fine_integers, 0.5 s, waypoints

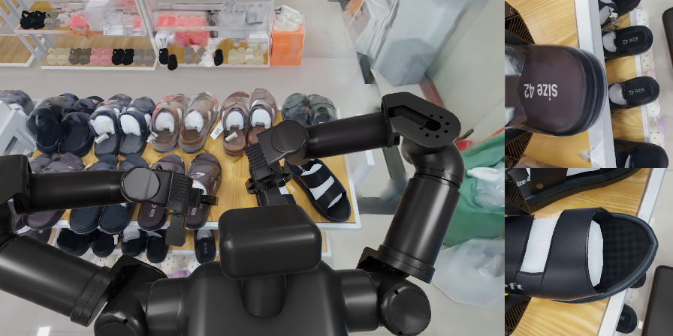R 360 -57 53, 26 -16 -95, -24 95 -22, 90. L 338 178 8, 35 -6 -93, 17 98 0, 90. Camera -40 19 845, 51 -2 -86, -4 -100 0
36001,-5656,5297,-3927,28623,-2830,9002,33842,17800,840,2422,27645,-410,8966

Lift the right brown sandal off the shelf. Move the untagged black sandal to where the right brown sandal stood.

35962,-5519,6337,-3936,28632,-2826,5550,33822,17828,3162,2422,27656,-406,5459
